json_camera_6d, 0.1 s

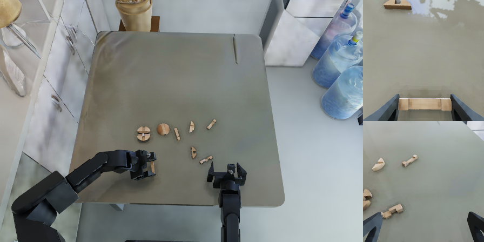R 175 178 1131, 1 -66 75, 100 4 2, 99. L -120 190 1146, 64 26 72, 15 88 -45, 57. Camera 1154, 1 -45 -89
{"right": {"position": [0.175, 0.178, 1.131], "rotation": [0.045, -0.746, -0.664, 0.999, 0.044, 0.019], "gripper": 0.099}, "left": {"position": [-0.120, 0.190, 1.146], "rotation": [0.752, -0.399, -0.525, 0.150, 0.879, -0.452], "gripper": 0.057}}

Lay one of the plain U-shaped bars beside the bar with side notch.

{"right": {"position": [0.175, 0.178, 1.132], "rotation": [0.045, -0.747, -0.664, 0.999, 0.044, 0.019], "gripper": 0.099}, "left": {"position": [-0.133, 0.190, 1.159], "rotation": [0.771, -0.338, -0.540, 0.073, 0.889, -0.451], "gripper": 0.046}}
